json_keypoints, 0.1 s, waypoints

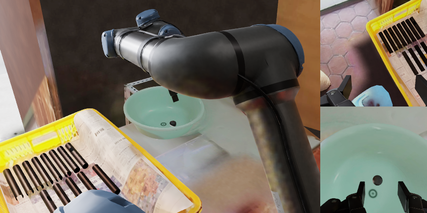R 776 -302 139, -2 -30 -95, -100 4 1, 48. L 374 308 413, 46 -1 -89, 0 -100 1, 87. Camera -156 -52 704, 83 -17 -54, -21 -98 0
{"right": {"points": [778.5, -265.3, 253.5, 809.5, -303.2, 138.8, 741.6, -300.6, 139.7]}, "left": {"points": [319.0, 309.4, 519.9, 374.0, 254.8, 413.8, 374.4, 362.2, 413.1]}}

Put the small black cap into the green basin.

{"right": {"points": [778.4, -267.6, 283.6, 810.1, -305.0, 169.0, 742.4, -302.4, 169.5]}}
